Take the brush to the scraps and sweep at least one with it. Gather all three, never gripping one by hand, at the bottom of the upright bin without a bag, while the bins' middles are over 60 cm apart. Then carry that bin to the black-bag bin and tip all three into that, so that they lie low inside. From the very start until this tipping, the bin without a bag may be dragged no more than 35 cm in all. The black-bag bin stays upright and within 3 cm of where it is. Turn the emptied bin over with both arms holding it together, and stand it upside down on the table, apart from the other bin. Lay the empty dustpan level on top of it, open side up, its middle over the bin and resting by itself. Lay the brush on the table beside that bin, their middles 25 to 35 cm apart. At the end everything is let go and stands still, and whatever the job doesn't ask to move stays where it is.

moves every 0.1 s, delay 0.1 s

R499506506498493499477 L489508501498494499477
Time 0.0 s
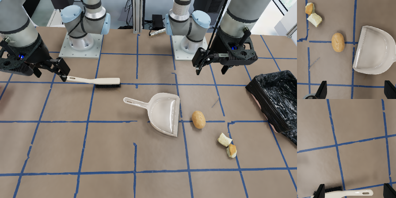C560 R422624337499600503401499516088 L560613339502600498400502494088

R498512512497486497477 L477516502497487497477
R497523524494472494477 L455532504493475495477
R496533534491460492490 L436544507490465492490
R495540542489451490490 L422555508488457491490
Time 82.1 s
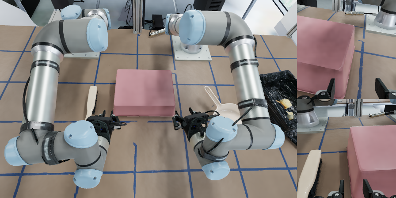C560 R462670330501550586600503497032 L551670335487551585597489521065

R432420509450495499500 L577475538444489482500
R437431509455495499500 L580484540442488481500
R445441508460496499500 L581489541441487481500
R461459507472497499500 L582491541440487481500
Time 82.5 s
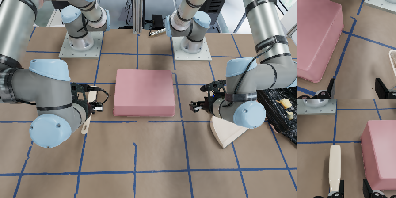C560 R448653331500576565600501500032 L566663341490580559594488533065

R475473505482498500500 L582491541440487481500
R486485503490499500500 L572491536447489483500
R493492502495499500500 L563492532455491485500
R497496501 L544494523469493489500
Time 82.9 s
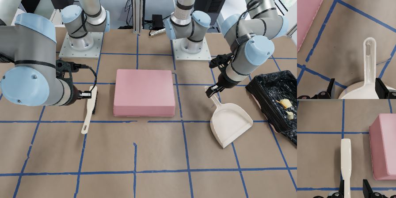C560 R439643333499589546600500502032 L588661352501600507588496548065

R498497501 L528495515480496493500
R499498500 L515497508489497496500
L508498504495499498500
L504499501
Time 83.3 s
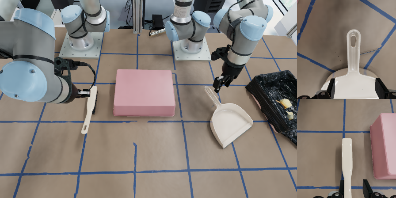C560 R439642333499590544600500502032 L596660356508599487585500552065

L502499501
hold
hold
hold
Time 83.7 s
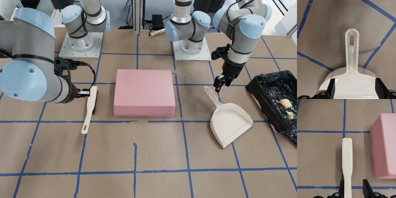C560 R439642333499590544600500502032 L597659356509599485585500553065

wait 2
L501511498
L501523497
L503545494500499500500
L504565493500498500500
L504572492
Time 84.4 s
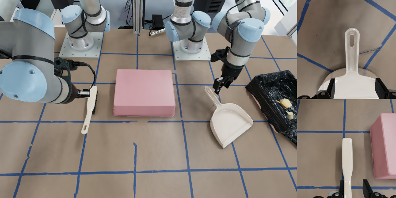C560 R439642333499589545600500502032 L597664356509599485585500553065

L505573493
L504559494
L503546496
L502530498
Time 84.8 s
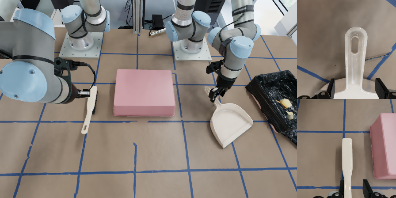C560 R439642333499589545600500502032 L598680354509599485584500554065

L501518499
L500510500
L500505500
L500503500
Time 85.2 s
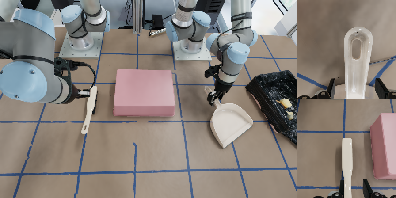C560 R439642333499589545600500502032 L599686353509598485584500554065

hold
hold
hold
hold
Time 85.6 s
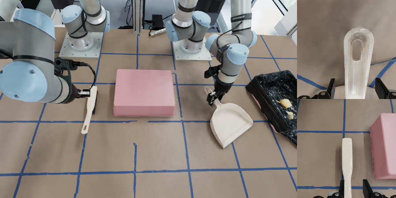C560 R439642333499590545600500502032 L599687353509599486584500554065

hold
hold
hold
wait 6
L500500500500500500460
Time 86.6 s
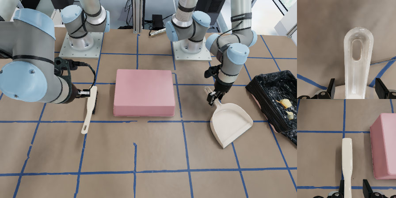C560 R439642333499590545600500502032 L599686353509599486584500554065

L500500500500500500460
L500500500500500500460
hold
L500500500500500500460
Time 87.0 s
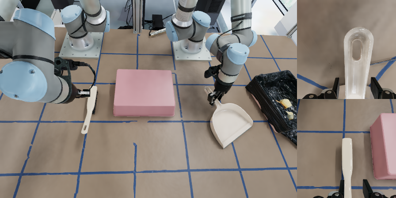C560 R439642333499590545600500502032 L599686353509599486584500554045

L500500500500500500464
L500500500500500500470
L500500500500500500470
L500500500500500500470
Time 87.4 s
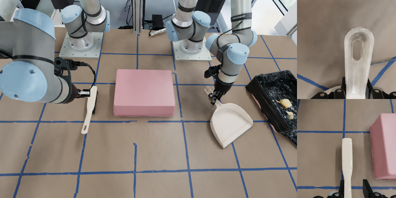C560 R439642333499590545600500502032 L599686353509599486584500554031

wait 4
L500486500
L500472500
L499445501
L499422501
L486409506500502500490
L474402511500504500490
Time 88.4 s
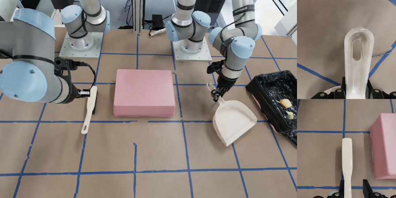C560 R439642333499590545600500502032 L599678353509599486584500554031

L449419521500508500490
L429437530500512500490
L413459537500515500490
L403475541500517500490
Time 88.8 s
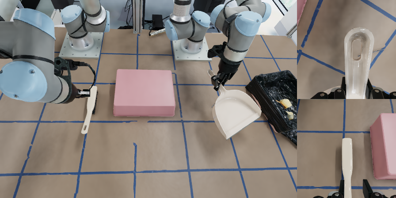C560 R439642333499590545600500502032 L589655357508599485587500549031

L397486543500518500490
L394493545500518500490
L393496545500518500490
L392497546500518500490
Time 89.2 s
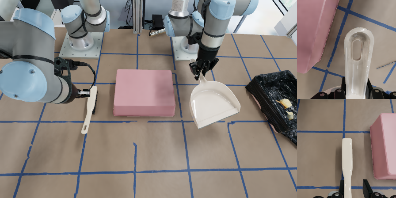C560 R439642333499590545600500502032 L564650366506598484593500536031

L392498546500519500490
L392498546501519500490
L392497545500519500490
L392497544500519500490
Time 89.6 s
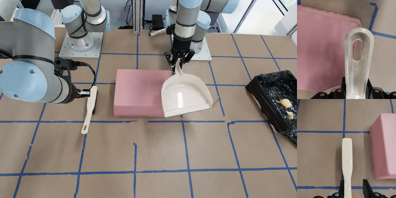C560 R439642333499590545600500502032 L542650375504598483597500523031

L399506540500517500490
L406515537500516500490
L432528527500512500490
L455538519500508500490
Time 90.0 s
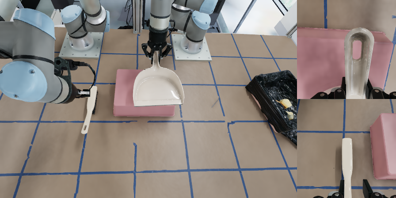C560 R439642333499590545600500502032 L514651386501598483600501507031

L475536511500505500490
L488533507
L495523504
L498515502
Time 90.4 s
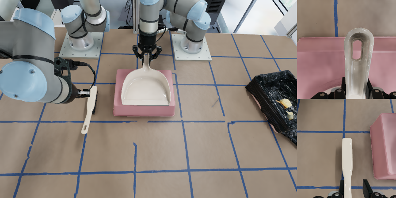C560 R439642333499590545600500502032 L506658389499598482600501502031

L499509502
L500505501
L500503501
L500502501
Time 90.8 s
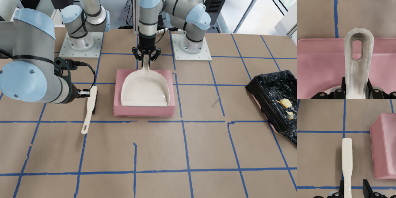C560 R439642333499590545600500502032 L505661389499598482600501501031

L500502501
hold
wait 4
L500499500500499500535
L500498500500499500535
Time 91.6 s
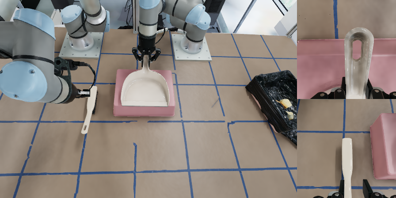C560 R439642333499590545600500502032 L505661390500598482600501501031

L500497501500499500535
L500496500500500500535
L500483502500500500529
L500471504500500500512
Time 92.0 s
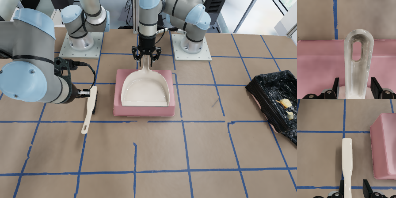C560 R439642333499590545600500502032 L505661390500599483600500502059

L510446505
L520425505
L542418500
L562418494
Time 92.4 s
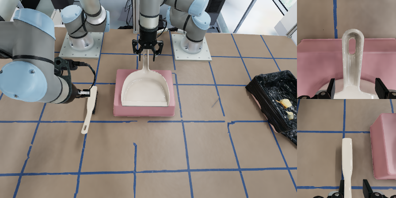C560 R439642333499590545600500502032 L507651391500599483600500501065

L567431491
L565443490
L548461492
L531475495
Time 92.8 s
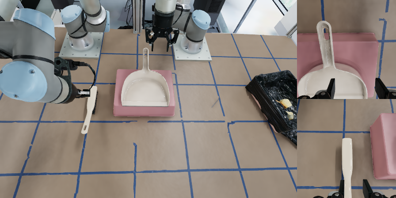C560 R439642333499590545600500502032 L520635390500599483600500502065

L517485497
L508492498
L504495499
L501497499
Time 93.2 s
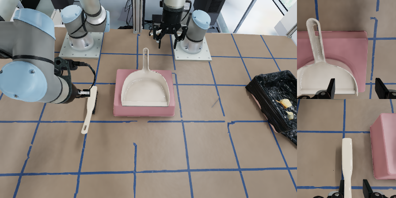C560 R439642333499590545600500502032 L528630388500599483600500502065

hold
hold
hold
hold
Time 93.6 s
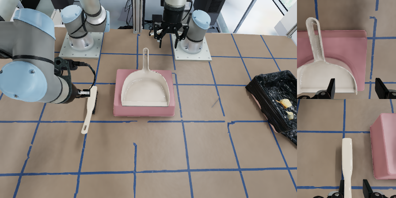C560 R439642333499590545600500502032 L528629388500599483600500502065

hold
hold
hold
hold
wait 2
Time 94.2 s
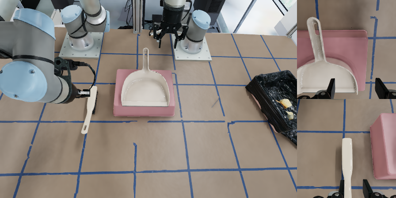C560 R439642333499590545600500502032 L527629388500599483600501502065

hold
hold
hold
hold
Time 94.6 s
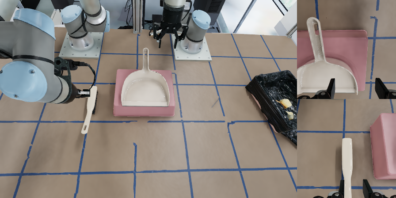C560 R439642333499590545600500502032 L527629388500599483600500502065

hold
hold
hold
hold
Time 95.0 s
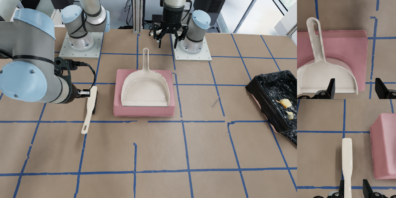C560 R439642333499590545600500502032 L528629388500599483600500502065

hold
hold
hold
hold
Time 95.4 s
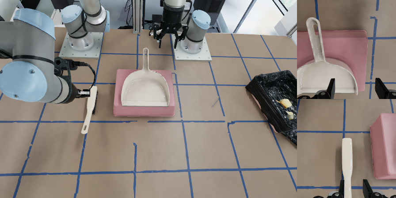C560 R439642333499590545600500502032 L528629388500599483600500502065

done
